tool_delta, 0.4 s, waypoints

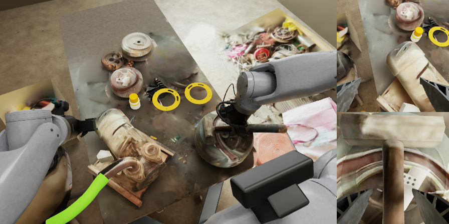R 226 722 392, -9 100 -1, -5 0 100, 55. L -276 593 330, -4 83 55, 99 -3 12, 83. Camera 867, 0 84 55, 100 1 0

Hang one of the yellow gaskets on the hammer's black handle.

R501501489500500500501
